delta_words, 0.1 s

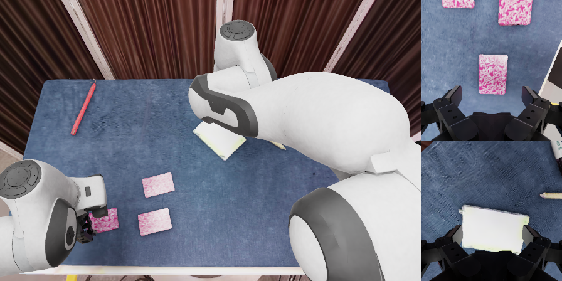R 53 789 441, -1 100 -1, 81 0 -58, 85. L -304 794 139, -1 100 0, 26 0 -97, 84. Camera 884, 1 91 40, 100 -1 0

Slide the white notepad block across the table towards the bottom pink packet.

R left 16 down 36 away 32 ccw 7 L right 2 up 2 near 1 tipaway 0 open 1
